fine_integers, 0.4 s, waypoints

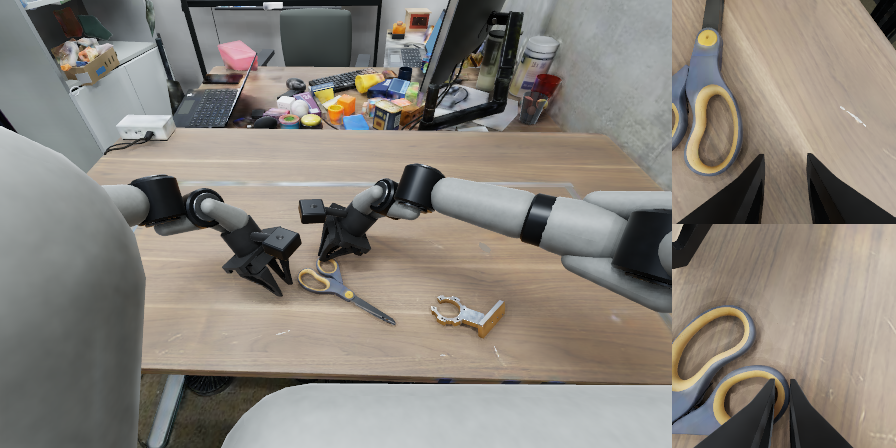R 478 86 19, -13 57 -81, 98 22 0, 9. L 392 158 42, -30 -50 -81, -86 52 0, 26. Base. Camera 62 60 535, 70 0 -72, 1 -100 0
47837,8638,1928,-16267,-20355,-5271,934,39164,15799,4155,12637,-22385,4016,2577,0,0,0

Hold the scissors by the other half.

47837,8929,1677,-16155,-20390,-5333,0,39424,15757,4129,12708,-22410,4069,2550,0,0,0
